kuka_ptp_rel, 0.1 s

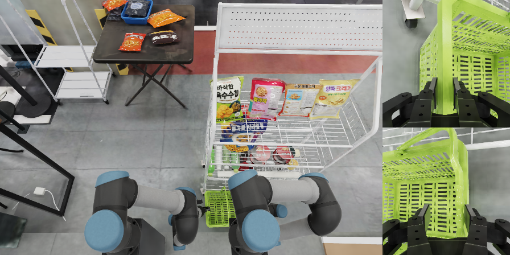R joints -261 28 85 -183 -69 -83, 254 -460 238, 30 35 -88, 2 -93 -37, 42. L joints -264 52 47 -220 -73 -86, 247 -132 178, 34 -46 -82, 2 -87 50, 17. Camera -81 -33 1853, 52 1 -85, 0 -100 -1

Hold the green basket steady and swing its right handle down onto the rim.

R: PTP_REL {A1 0.01, A2 0.53, A3 -1.05, A4 0.51, A5 0.00, A6 0.01}
L: GRIP(0.1)
